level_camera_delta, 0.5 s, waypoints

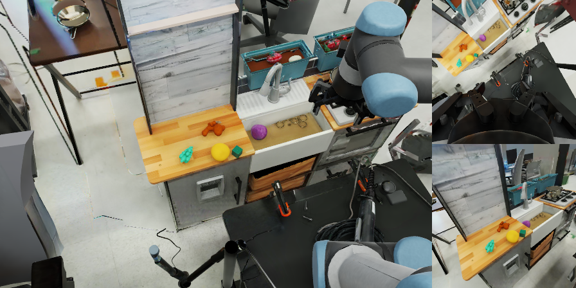R 283 715 537, 0 100 3, 95 1 -32, 85. Camera 1176, 0 84 54, 100 0 0

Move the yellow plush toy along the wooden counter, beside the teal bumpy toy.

R394625560518436504500
